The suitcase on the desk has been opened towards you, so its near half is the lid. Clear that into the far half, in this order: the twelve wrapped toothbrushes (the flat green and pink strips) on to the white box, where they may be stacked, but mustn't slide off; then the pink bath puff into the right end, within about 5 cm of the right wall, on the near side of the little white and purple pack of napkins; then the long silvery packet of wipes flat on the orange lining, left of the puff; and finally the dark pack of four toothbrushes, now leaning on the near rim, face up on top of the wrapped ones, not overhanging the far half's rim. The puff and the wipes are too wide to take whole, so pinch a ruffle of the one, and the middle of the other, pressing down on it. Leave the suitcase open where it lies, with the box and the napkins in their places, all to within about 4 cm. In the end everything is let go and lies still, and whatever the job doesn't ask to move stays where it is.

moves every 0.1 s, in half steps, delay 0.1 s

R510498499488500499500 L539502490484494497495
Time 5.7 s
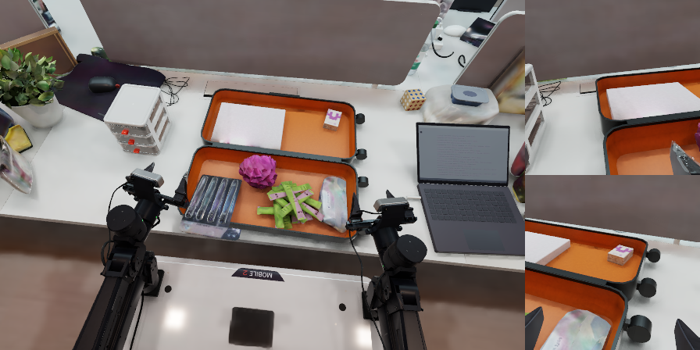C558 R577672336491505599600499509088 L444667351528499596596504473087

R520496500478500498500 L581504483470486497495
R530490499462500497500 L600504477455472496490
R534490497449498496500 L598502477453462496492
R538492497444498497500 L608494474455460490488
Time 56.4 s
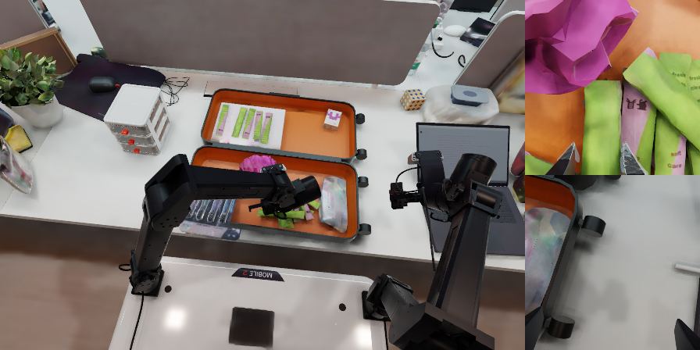C558 R598666335495583555600502506088 L518700346498590544597492521025

L496468500
L496490498
L500492500
L500492500
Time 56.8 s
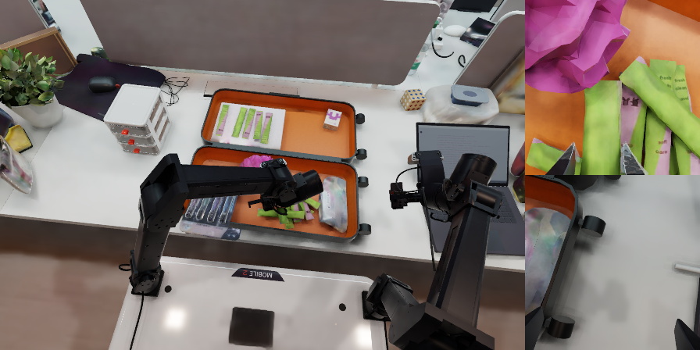C558 R598666335495583555600502506088 L517697346498590544597492521025

L500490500
L500492500
L500492502
L500494502
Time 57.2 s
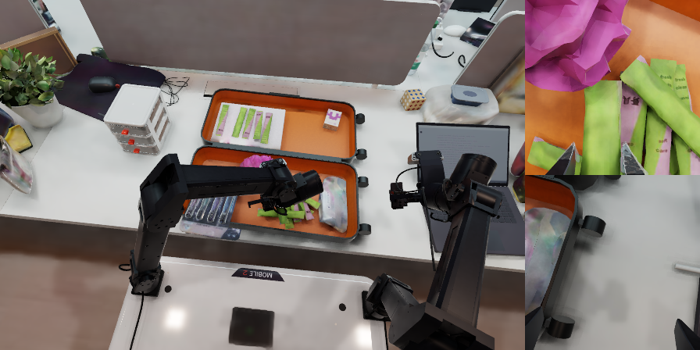C558 R598666335495583555600502506088 L517697346498590544597491521025

L500496502
hold
hold
hold
L497462508502504500490
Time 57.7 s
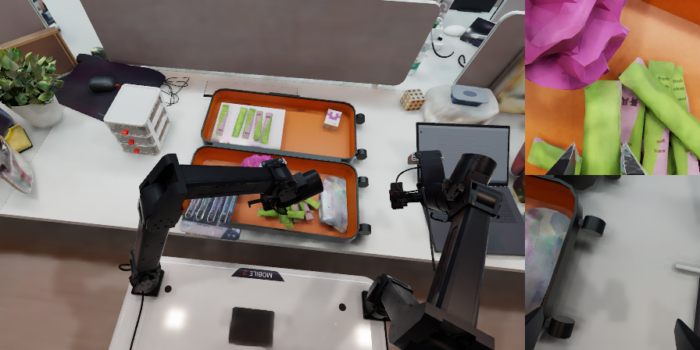C558 R598666335495583555600502506088 L517696346498589545597491521025

L493426517504506502490
L478404548506510503490
L460410574505514508490
L445438599505516510490
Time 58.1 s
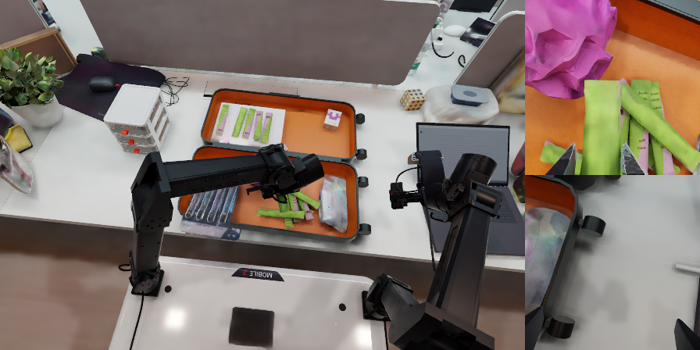C558 R598666335495583555600502506088 L513679357500587549598491517025

L443458607503518510490
L448480613503520508490
L452490617505520506490
L454506618505520506490
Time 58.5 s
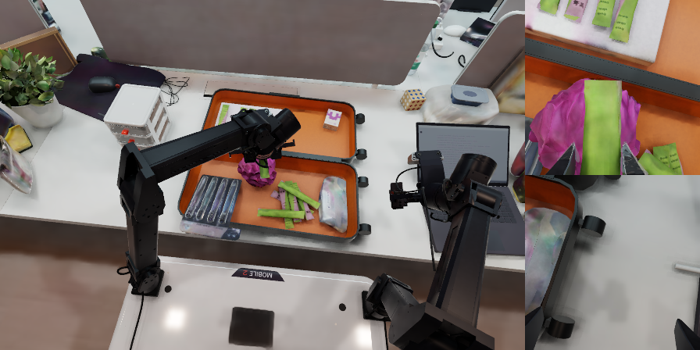C558 R598666335495583555600502506088 L502673376500586551599495510025

L454514620504522504490
L457522622502522504490
L457524622504522504490
L456530620506520503490
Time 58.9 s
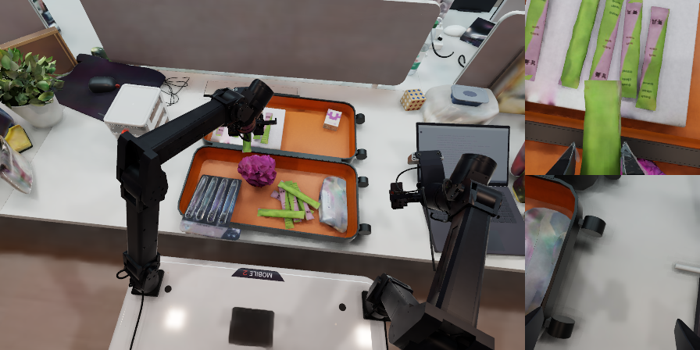C558 R598666335495583555600502506088 L492677399502585553600498500025

L458536620506520503490
L460544620506520501490
L458550616506522501490
L470560593504520502490
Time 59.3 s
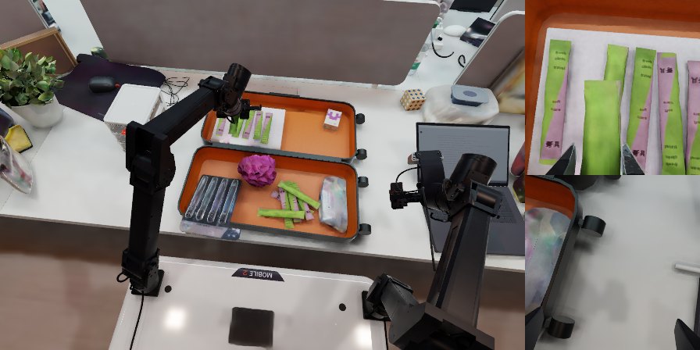C558 R598666335495583555600502506088 L480686423504583555600501491025

L480566572506518501490
L499566538504512500490
L508562517504508498490
L511550507502506496490
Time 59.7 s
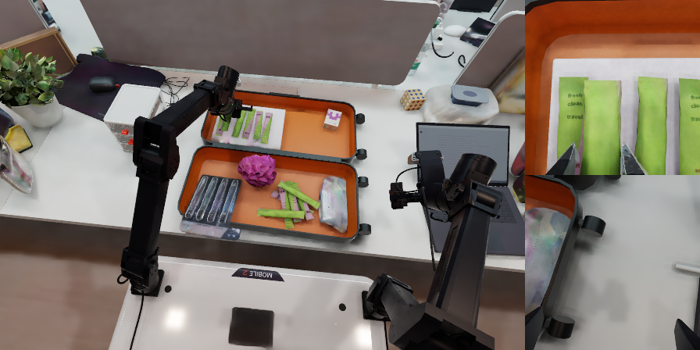C558 R598666335495583555600502506088 L477697429505583556599504486025

L511542507502504496490
L509524507504504496514
L507512505502502496509
L507504505502502496507
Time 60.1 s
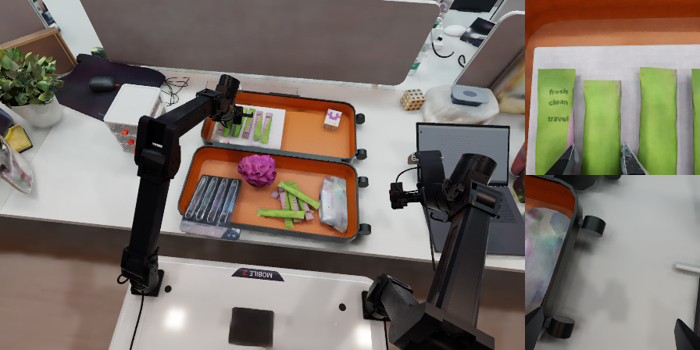C558 R598666335495583555600502506088 L478702429505583556599503486034

L507502505
L507502505
L507502505
L504502504
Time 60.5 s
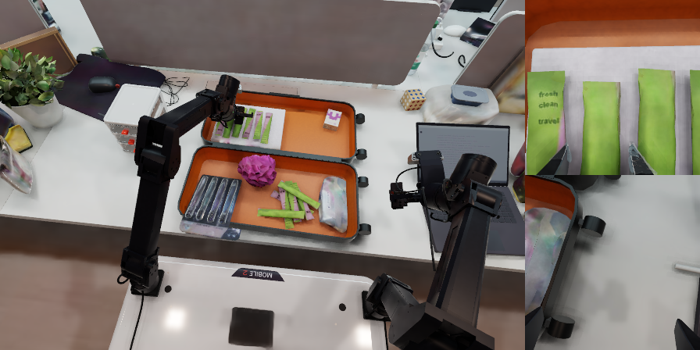C558 R598666335495583555600502506088 L478702429506582556599502485034

L502502502
hold
hold
hold
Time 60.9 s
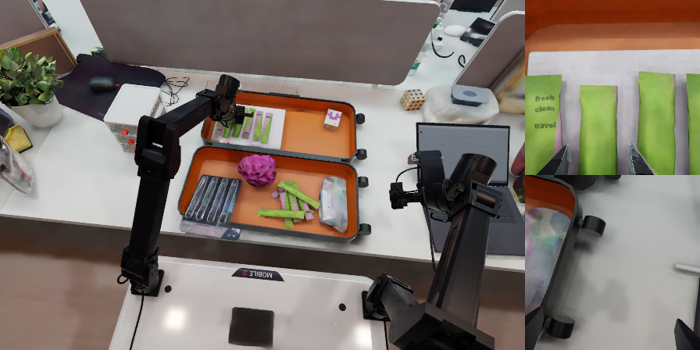C558 R598666335495583555600502506088 L478702429507582556599502485034

hold
L499468492
L496434482
L511420463498520504500
L526422450497540508500
L542452432491556511500
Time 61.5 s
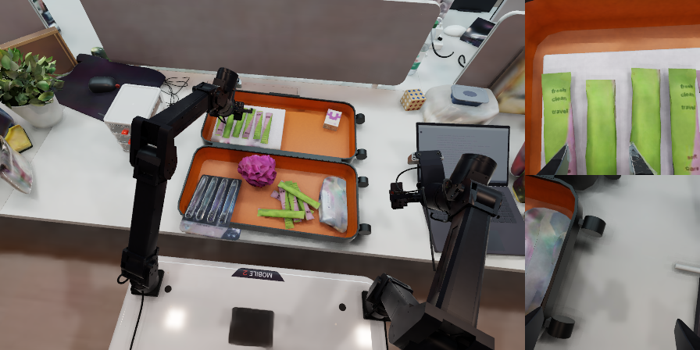C558 R598666335495583555600502506088 L481690423513583554595504471034

L547472422487562513500
L549480419489566515500
L549482417489568515500
L549484417489566515500
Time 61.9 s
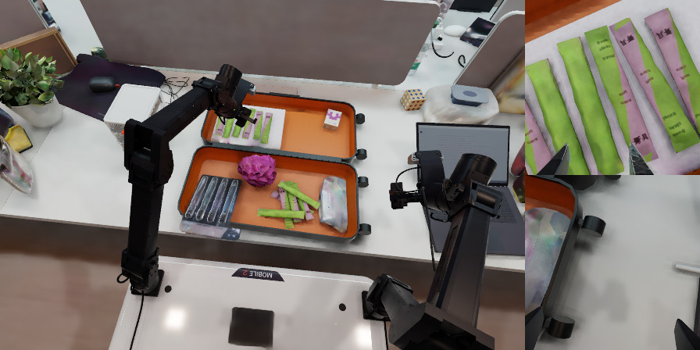C558 R598666335495583555600502506088 L490687409525589539576507435034

L549484417489566513500
L551480417491566511505
L549480415491568511505
L551482413493568507500
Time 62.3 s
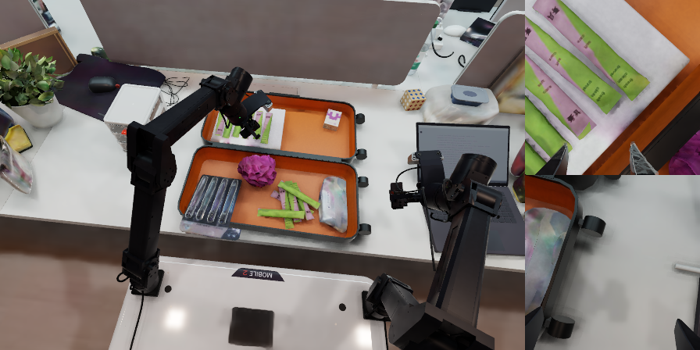C558 R598666335495583555600502506088 L498685397531592525548508413038

L551484413492568503500
L550486411492568499500
L552486411493568495500
L552490409493568495500
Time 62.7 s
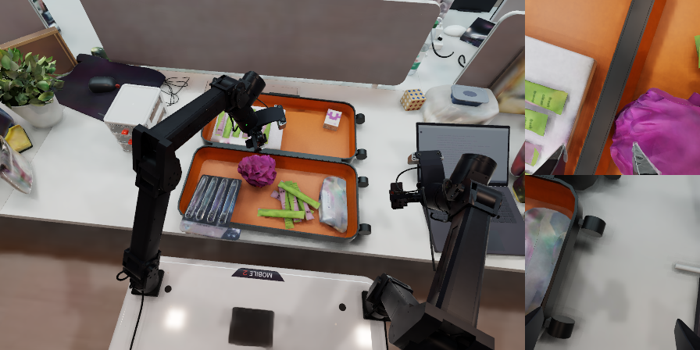C558 R598666335495583555600502506088 L508682380538592505503504400038

L552488411493568493500
L552490411491568493505
L550494409490568495505
L545494416492562497500
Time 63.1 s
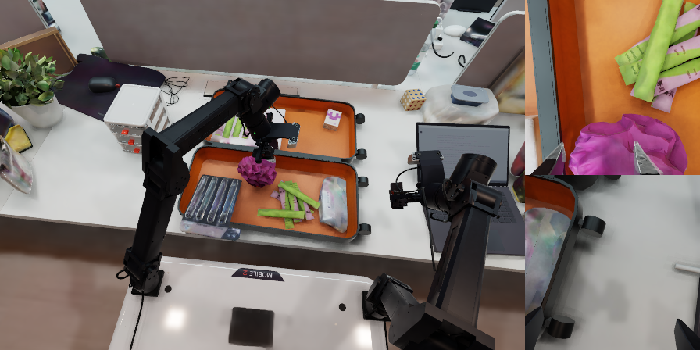C558 R598666335495583555600502506088 L517681368540591488467502405042

L537494422492554497500
L518496450492532499500
L502498474494514499500
L497496488496504500500
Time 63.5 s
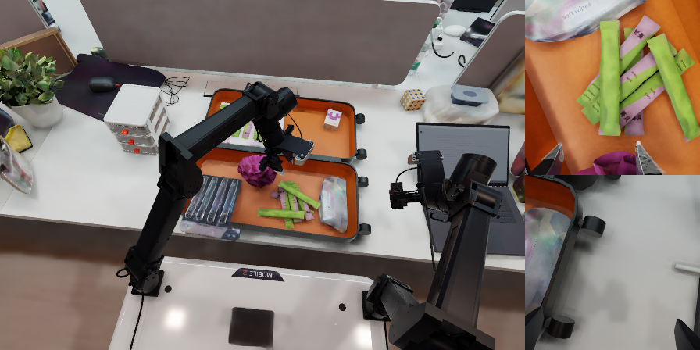C558 R598666335495583555600502506088 L522681359537590477447501415042

L497496492
L499494492
L497496490
L499496492
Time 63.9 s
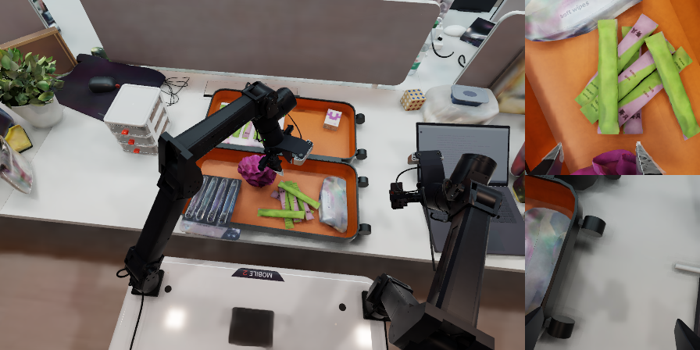C558 R598666335495583555600502506088 L522680359537590477446500416042

L499498494
L502498496
hold
hold
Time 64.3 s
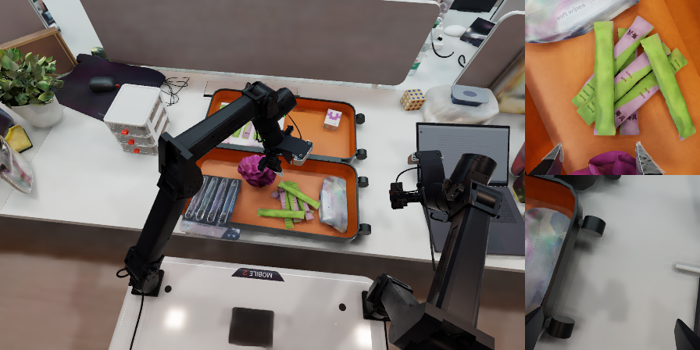C558 R598666335495583555600502506088 L522680358537590476446499416042

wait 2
L518534496490500497500
L535570491482498496500
L549602484476498496500
L554606479475498494500
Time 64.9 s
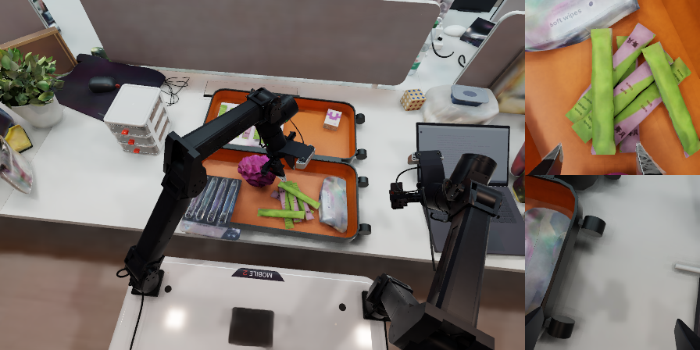C558 R598666335495583555600502506088 L526691356538587467446492416042

L548584478484498495500
L538566479494496497500
L528544481
L523534486
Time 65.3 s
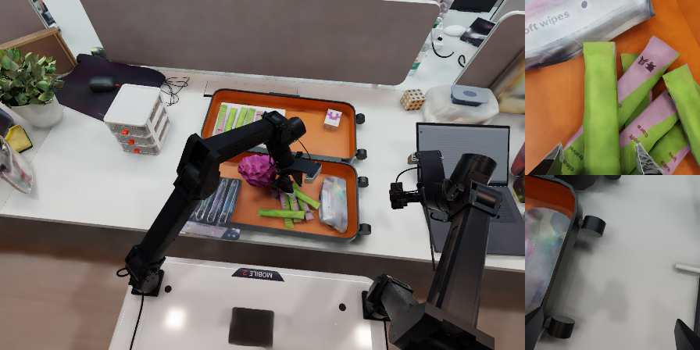C558 R598666335495583555600502506088 L533705351539583461446486417042

L514514497502498498460
L502508502502498500460
L498506504502498502471
L496506504502498502475
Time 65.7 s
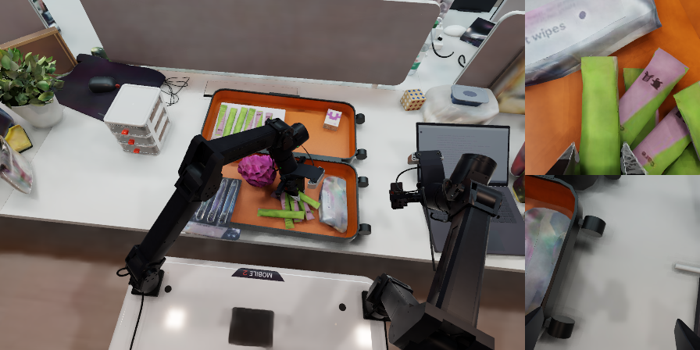C558 R598666335495583555600502506088 L535706350541582461446488417026

L496506504502498504475
L496506504502500504475
L496486504
L496466504
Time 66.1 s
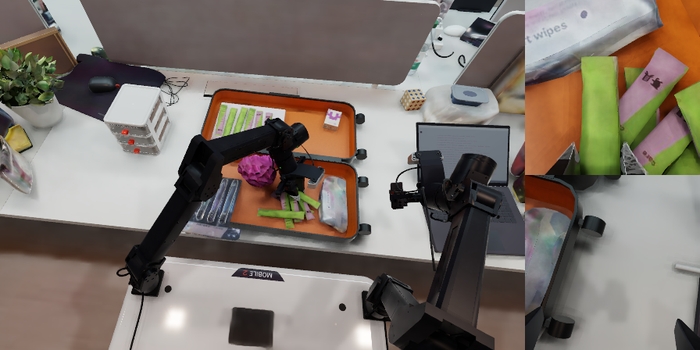C558 R598666335495583555600502506088 L535706351540583462447488416026

L498442500
L498430496
L497452494
L497480494
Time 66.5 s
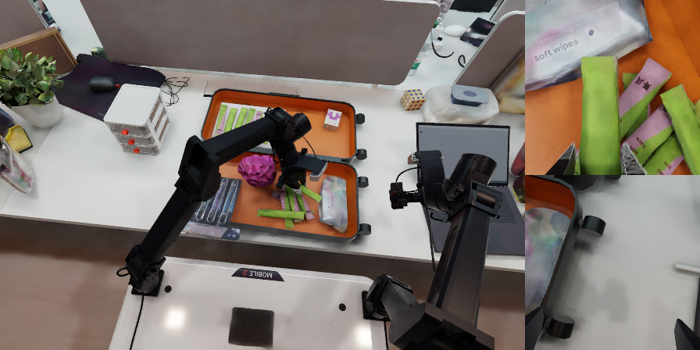C558 R598666335495583555600502506088 L535696352541584463447489416025

L497496494
L500496498
hold
hold
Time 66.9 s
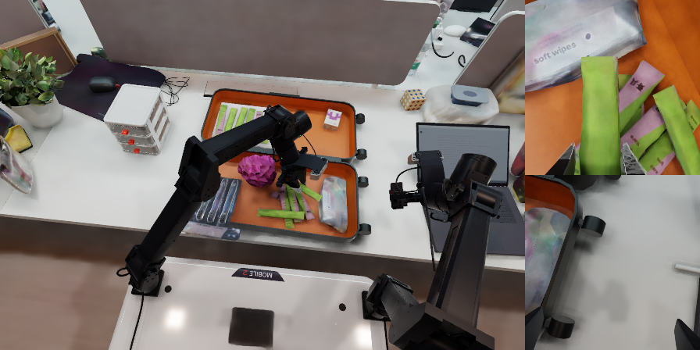C558 R598666335495583555600502506088 L535695351540584462447488416025

hold
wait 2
L498488518502482504490
L491476537505464508490
L484468564509446511490
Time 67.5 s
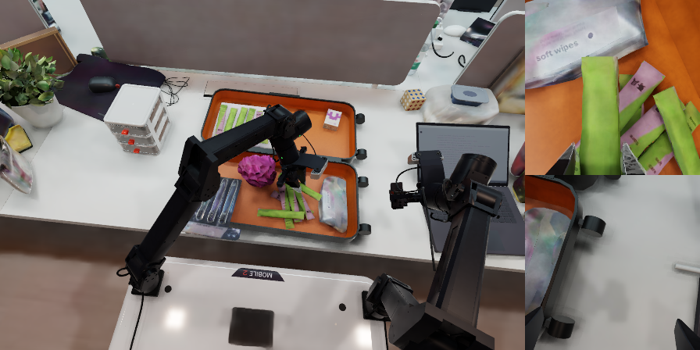C558 R598666335495583555600502506088 L534693354541585468458487410025

L481466580511436513490
L480474588511432515490
L478478588512432517490
L480476586513432515490
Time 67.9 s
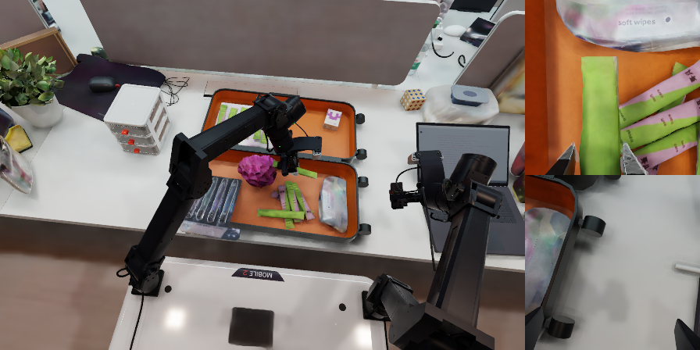C558 R598666335495583555600502506088 L531689367541590489493491401025

L476484586511432515490
L474492589511432513490
L472494587511432511490
L473494583512432503490
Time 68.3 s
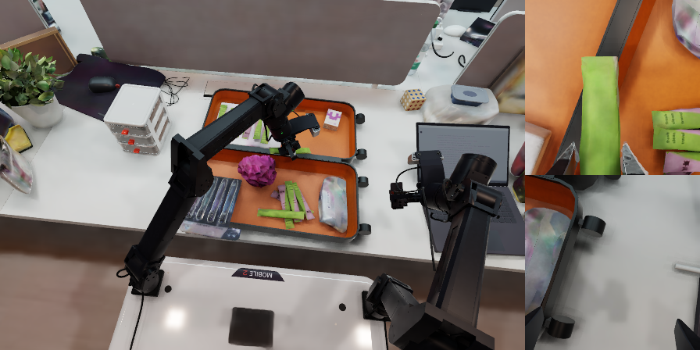C558 R598666335495583555600502506088 L527686385533593514538500408025

L475496581512430497490
L477494584513430491490
L480490588517430488490
L480496588519432486490
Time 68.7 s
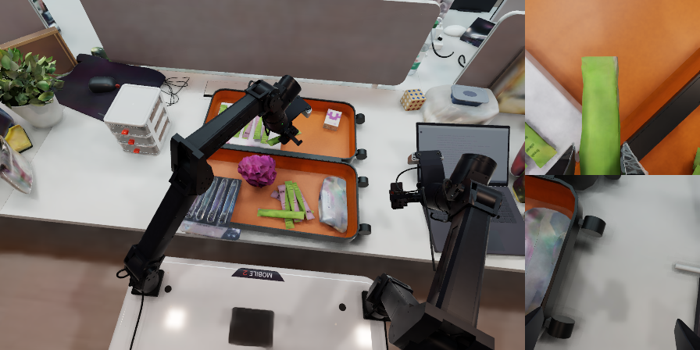C558 R598666335495583555600502506088 L523685396527591530569503428025

L478500586521432486490
L477508584521430486490
L477516584521430484490
L482532566517438488490
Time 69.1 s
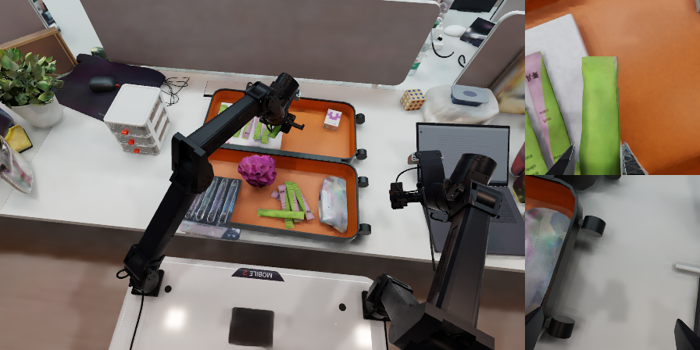C558 R598666335495583555600502506088 L520689411516585550594502465025

L486538549515446491490
L493546529512466495490
L497552516508484497490
L499544512504494500490
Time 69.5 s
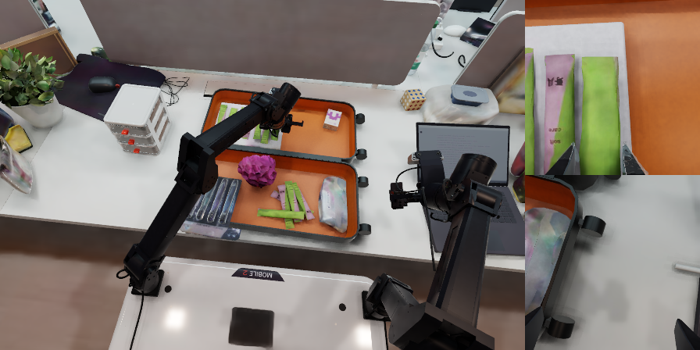C558 R598666335495583555600502506088 L519699414508584554598502482025

L499524514506496499490
L497510514506496499514
L495504510504496500509
L495500510504496502507
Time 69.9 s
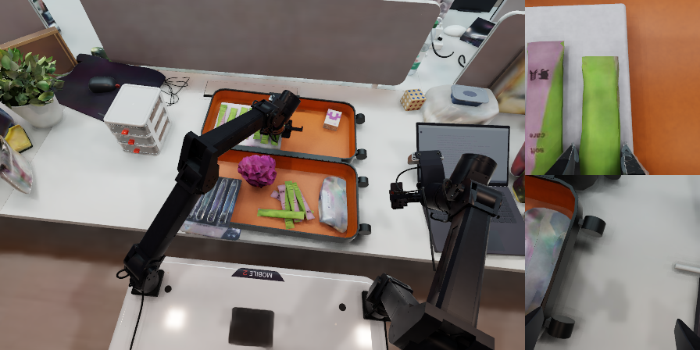C558 R598666335495583555600502506088 L519702415509583555598501483034

L495500508
L495500508
L495502507
L497500506
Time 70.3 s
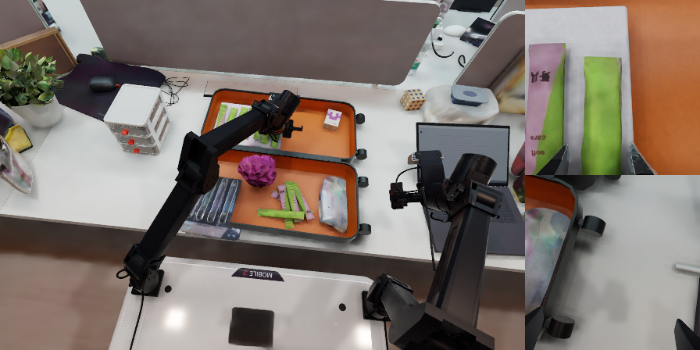C558 R598666335495583555600502506088 L519702416508583556599502484034

L496500504
L496500502
hold
hold
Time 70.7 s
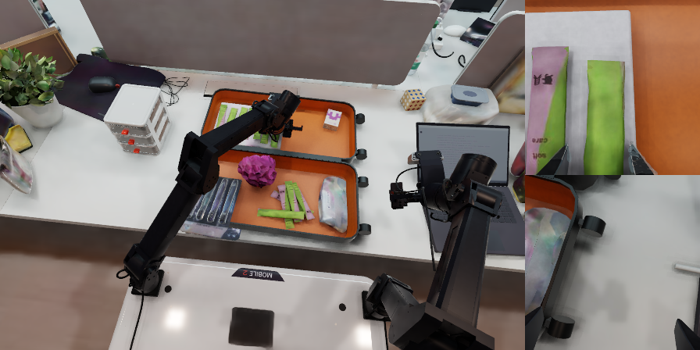C558 R598666335495583555600502506088 L519702416507582556599502484034

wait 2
L497466490
L496430482
L498416450497482492500
L505416425497462484500
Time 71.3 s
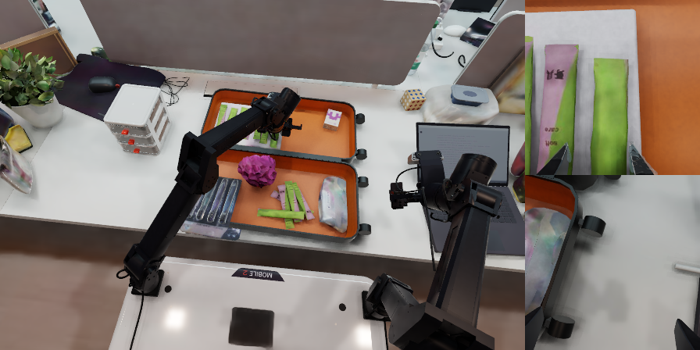C558 R598666335495583555600502506088 L517693411504583556600501491034

L513444398492446479500
L510470387488438479500
L504478383488434477500
L500476386488434477500
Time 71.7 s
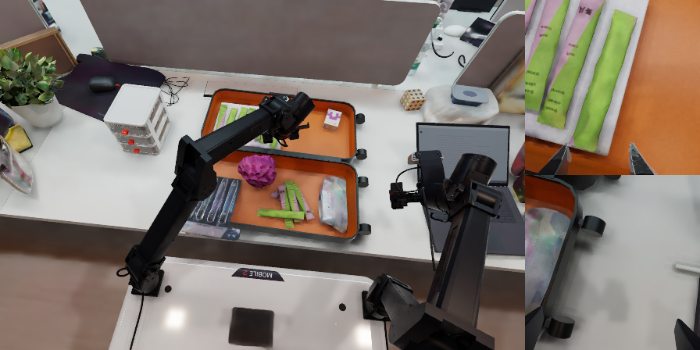C558 R598666335495583555600502506088 L519688393496586550597492523034

L500476386490432477505
L500480384490432479505
L500484382488432479500
L500484382488432479500
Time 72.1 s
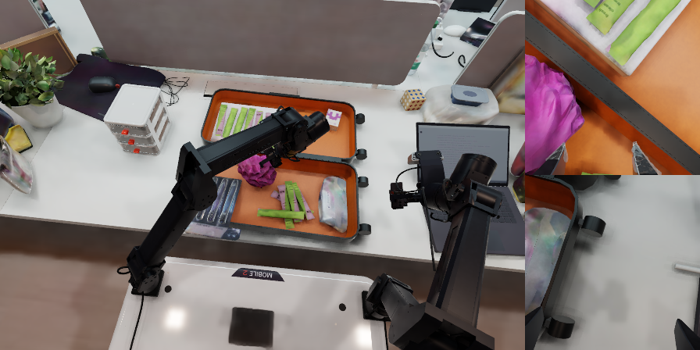C558 R598666335495583555600502506088 L520685372488590542578483560038

L499484380488432477500
L501486377486432477500
L503488377486432477500
L501490379486432477500
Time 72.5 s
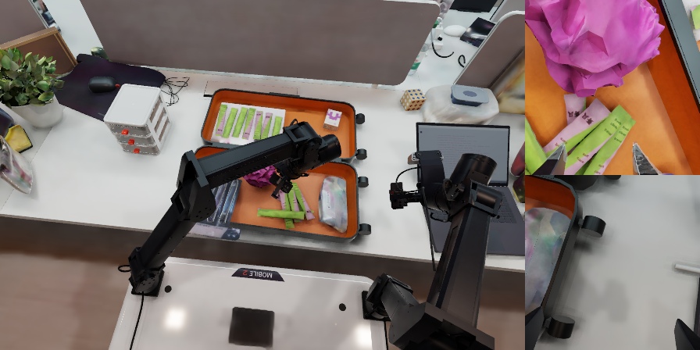C558 R598666335495583555600502506088 L521683351486594530545479587038

L502490391486440481505
L501488403488446483505
L497492442493466491500
L496494472496484496500
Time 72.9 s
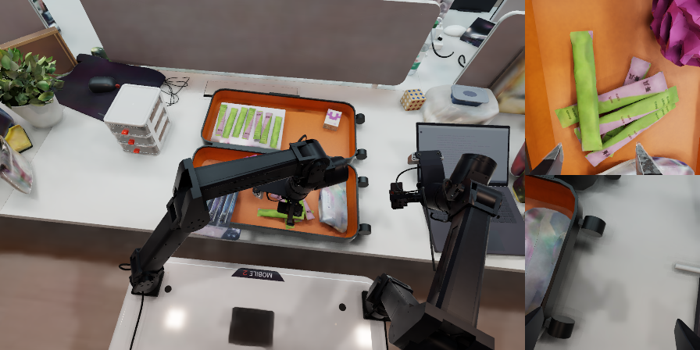C558 R598666335495583555600502506088 L522681335487597521513481597043

L495496492
L495496494
L495496492
L497496492
